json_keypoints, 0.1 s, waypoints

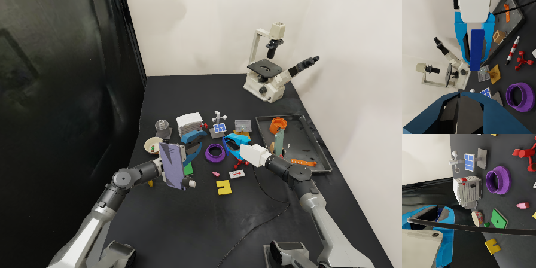R 388 -108 247, 77 55 -33, -39 -1 -92, 12. L 307 1 297, 59 -77 -25, -39 1 -92, 48. Camera -112 -6 858, 66 1 -75, 1 -100 -1
{"right": {"points": [295.7, -174.4, 286.2, 394.3, -108.3, 262.0, 381.7, -108.5, 232.1]}, "left": {"points": [236.8, 92.8, 327.9, 294.0, 0.8, 266.2, 320.6, 0.5, 328.7]}}

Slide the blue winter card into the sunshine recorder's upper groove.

{"right": {"points": [278.4, -211.8, 259.9, 384.6, -165.5, 227.2, 377.7, -167.4, 208.5]}, "left": {"points": [229.0, 151.1, 324.1, 299.0, 75.9, 253.1, 325.8, 72.6, 316.4]}}
